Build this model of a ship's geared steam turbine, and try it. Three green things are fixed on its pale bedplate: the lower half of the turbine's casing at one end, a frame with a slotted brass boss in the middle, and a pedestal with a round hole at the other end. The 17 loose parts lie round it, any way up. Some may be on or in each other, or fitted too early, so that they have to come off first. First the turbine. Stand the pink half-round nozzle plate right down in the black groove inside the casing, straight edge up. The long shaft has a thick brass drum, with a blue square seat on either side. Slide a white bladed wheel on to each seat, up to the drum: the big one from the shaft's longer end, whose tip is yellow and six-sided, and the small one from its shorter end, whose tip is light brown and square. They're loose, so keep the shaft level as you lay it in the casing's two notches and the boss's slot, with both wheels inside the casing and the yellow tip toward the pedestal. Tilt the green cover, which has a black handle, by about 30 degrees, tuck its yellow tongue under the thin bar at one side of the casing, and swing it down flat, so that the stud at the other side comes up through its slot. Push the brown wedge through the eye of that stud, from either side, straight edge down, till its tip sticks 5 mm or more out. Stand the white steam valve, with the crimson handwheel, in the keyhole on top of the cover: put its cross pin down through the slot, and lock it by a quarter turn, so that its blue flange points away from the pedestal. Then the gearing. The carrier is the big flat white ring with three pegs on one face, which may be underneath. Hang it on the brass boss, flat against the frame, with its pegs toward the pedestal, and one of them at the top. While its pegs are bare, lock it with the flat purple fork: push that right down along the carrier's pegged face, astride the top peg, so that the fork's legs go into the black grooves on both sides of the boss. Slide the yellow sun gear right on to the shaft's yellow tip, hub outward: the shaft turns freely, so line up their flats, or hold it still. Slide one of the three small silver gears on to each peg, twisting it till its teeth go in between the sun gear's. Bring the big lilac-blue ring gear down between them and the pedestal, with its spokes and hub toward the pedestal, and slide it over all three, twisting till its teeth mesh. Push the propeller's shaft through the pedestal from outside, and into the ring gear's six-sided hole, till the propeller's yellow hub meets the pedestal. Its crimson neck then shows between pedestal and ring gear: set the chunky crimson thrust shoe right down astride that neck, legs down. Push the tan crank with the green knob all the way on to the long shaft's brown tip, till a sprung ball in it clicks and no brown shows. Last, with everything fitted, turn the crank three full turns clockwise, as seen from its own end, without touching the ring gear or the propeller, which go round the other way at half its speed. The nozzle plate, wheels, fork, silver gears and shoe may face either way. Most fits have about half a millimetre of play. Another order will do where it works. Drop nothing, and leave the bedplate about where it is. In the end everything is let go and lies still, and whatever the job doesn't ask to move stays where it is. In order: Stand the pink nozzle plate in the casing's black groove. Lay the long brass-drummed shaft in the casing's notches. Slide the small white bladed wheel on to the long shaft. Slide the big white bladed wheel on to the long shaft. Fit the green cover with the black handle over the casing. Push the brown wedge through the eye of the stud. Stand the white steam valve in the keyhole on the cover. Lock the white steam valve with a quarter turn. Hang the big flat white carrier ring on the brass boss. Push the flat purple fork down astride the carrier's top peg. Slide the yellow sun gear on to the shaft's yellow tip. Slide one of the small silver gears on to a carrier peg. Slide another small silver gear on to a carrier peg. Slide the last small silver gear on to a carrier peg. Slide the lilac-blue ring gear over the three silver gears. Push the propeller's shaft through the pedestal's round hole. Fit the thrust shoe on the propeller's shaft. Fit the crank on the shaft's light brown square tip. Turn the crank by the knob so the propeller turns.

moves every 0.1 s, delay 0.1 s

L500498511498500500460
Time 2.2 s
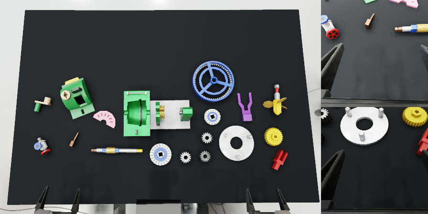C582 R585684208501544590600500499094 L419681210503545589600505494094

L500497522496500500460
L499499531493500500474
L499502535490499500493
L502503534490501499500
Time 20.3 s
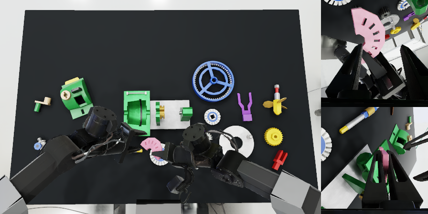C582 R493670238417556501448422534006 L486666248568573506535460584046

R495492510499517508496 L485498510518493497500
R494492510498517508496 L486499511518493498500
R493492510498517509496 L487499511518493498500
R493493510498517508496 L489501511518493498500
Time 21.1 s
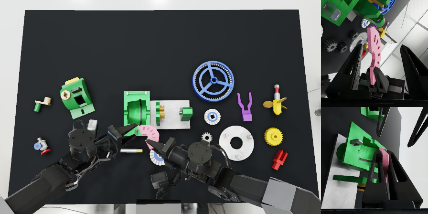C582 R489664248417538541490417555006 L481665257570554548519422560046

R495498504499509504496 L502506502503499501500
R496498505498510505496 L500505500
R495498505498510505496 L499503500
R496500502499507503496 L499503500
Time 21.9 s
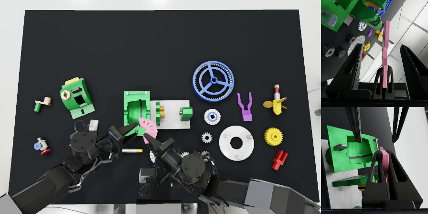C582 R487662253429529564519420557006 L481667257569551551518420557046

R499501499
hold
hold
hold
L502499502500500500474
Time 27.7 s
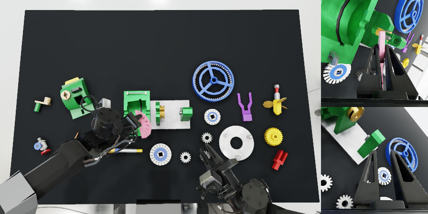C582 R533662244456538581566453558016 L483671268548575546565435539006

R536501502494510506500 L502505507502506512496
R537499503495511506500 L502505507502506511496
R539500503494512506500 L501506507502506512496
R537499504495511505500 L501505507502505511496
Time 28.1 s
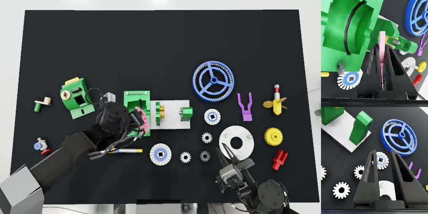C582 R545663245462542583576464553016 L483672270539580545577444532006

R537498504495511505500 L503506507502506512496
R540500504494513506500 L502506508502507513496
R537500503495512505500 L503506507502506511496
R538500503494513504500 L502507507502506513496
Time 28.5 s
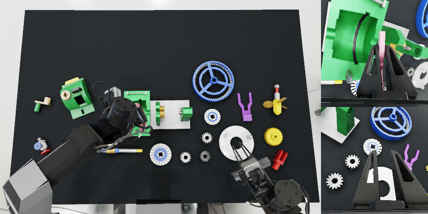C582 R559664246470547583587477544016 L482673274528584546588458523006

R540502503493514505500 L501508507502508515496
R533500503495511503500 L503507506502506510496
R535503504494513503500 L503508506502506512496
R534504503492514505500 L501508507502507515496
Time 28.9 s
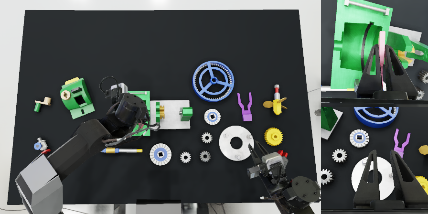C582 R571665247477553582593488534016 L481674277517586547595473515006

R530504503494512502500 L504507505501505510496
R524503503493512503500 L504510504501506511496
R522504502491513507500 L501510505503508516496
R516502502494509504500 L501515504502506512496
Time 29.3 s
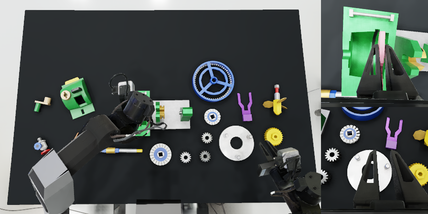C582 R579666247484558580597496522016 L481675279507587549599487508006

R509501501497505500500 L503519501500503506496
L500518501500501504496
L499515500
L499513500
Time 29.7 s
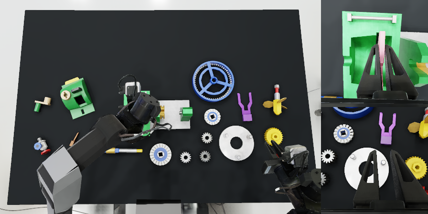C582 R584666248489562578599500514016 L481680280500586551600498503006

L499511500499501501496
L500509500
L500510500
L500510500
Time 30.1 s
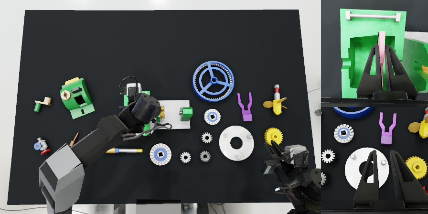C582 R584666248489562578599500514016 L481684280499586551600499503006

L500508500
L501505499
L501503499
L501503499
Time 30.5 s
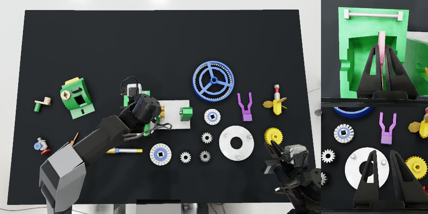C582 R584666248489562578599500514016 L481686280498586551600500503006

hold
hold
hold
hold
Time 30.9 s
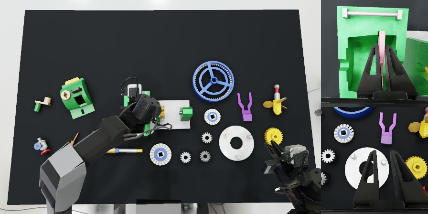C582 R584666248489562578599500514016 L481686280499586551600500503006

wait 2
L500501500
L500502500499501499496
L500503500
L499503500
L499503500
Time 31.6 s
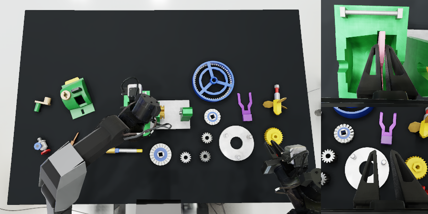C582 R584666248489562578599500514016 L481687280500587550600499502006

L499503500
L499503500
L500503500
L500503500
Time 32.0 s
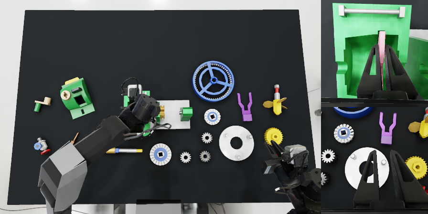C582 R584666248489562578599500514016 L481689280500587550600499502006

L500503500
L500504500
L500504500
L500505500
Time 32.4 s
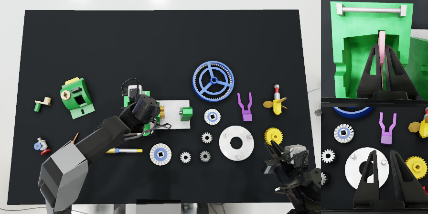C582 R584666248489562578599500514016 L481690280500587550600499502006

L500507500
L500507500
L500507499
L500508499
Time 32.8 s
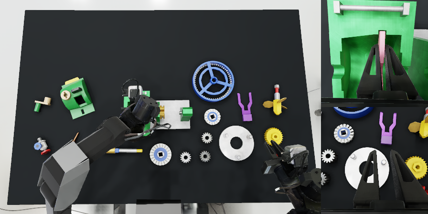C582 R584666248489562578599500514016 L481692280500587550600499502006

L501507499
L500506500
L500506500
L500508500
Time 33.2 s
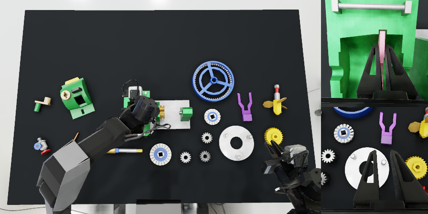C582 R584666248489562578599500514016 L481693280501586550600498502006

L500508500
L500507500
L500507500
L500508500
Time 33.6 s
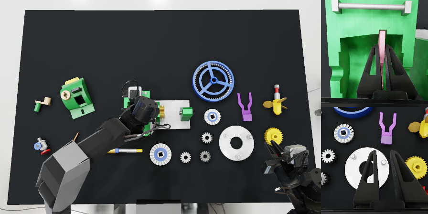C582 R584666248489562578599500514016 L481693280501586551600498501006

L500508500
L500507500
L500500500500500500496
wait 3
R493509504500493500540 L500501500500500500514
R486518507500487500540 L500502500500500500514
R483528510499486500540 L500502499500500500511
R481533511498487500533
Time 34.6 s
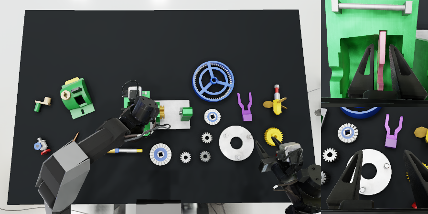C582 R581668249483561577598499522049 L481693280501586551600498502017

R481532511498488500521
R480533511497489500508 L501492496
R479532512498489500500 L501484493
R477534512498487501500 L501478490
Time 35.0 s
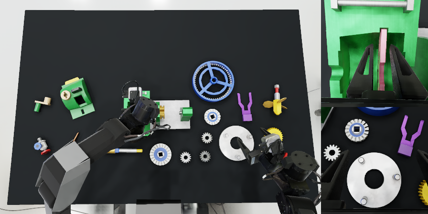C582 R573680255470562573592499539081 L481694279501587550600499501018

R485524506498492500500 L501480495
R486524508498493500500 L496481492501496498500
R482524512500490500500 L490481486500493499500
R479531515499488500500 L487477482499493499500
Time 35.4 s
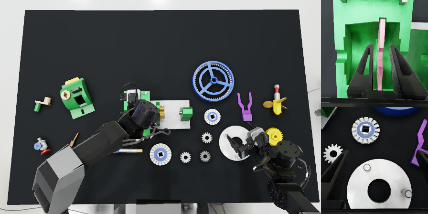C582 R567689259461562568586499550081 L480688275500587549600497504018

R486524509497493500500 L492483488500497499500
R486522510498493500500 L489488489499493498500
R483523513500490500500 L483490486497488497500
R484523512499491500500 L483491487497490498500
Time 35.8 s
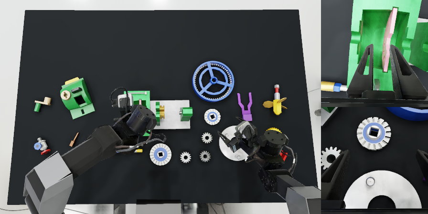C582 R560698263454563562580499560081 L476683270498588547599494515018

R486523510498494500500 L482491488498487497500
R486519511499494500500 L480495486496483496500
R491511508500496500500 L479497484495483497500
R496507503 L480497486495483496500
